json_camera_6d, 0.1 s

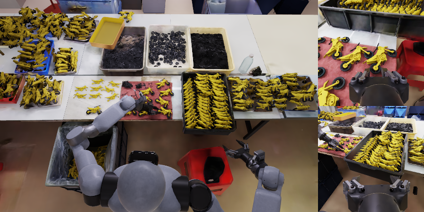R 409 213 1113, -29 -36 88, 94 -29 19, 90. L -2 38 1426, 67 19 72, 27 84 -48, 33. Camera 1274, 1 -49 -87
{"right": {"position": [0.409, 0.213, 1.113], "rotation": [-0.185, -0.886, -0.425, 0.939, -0.288, 0.190], "gripper": 0.090}, "left": {"position": [-0.002, 0.038, 1.426], "rotation": [0.691, -0.512, -0.510, 0.268, 0.837, -0.478], "gripper": 0.033}}

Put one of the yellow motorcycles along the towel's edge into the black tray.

{"right": {"position": [0.409, 0.213, 1.113], "rotation": [-0.185, -0.886, -0.425, 0.939, -0.288, 0.190], "gripper": 0.090}, "left": {"position": [-0.001, 0.018, 1.391], "rotation": [0.689, -0.511, -0.513, 0.266, 0.838, -0.476], "gripper": 0.018}}
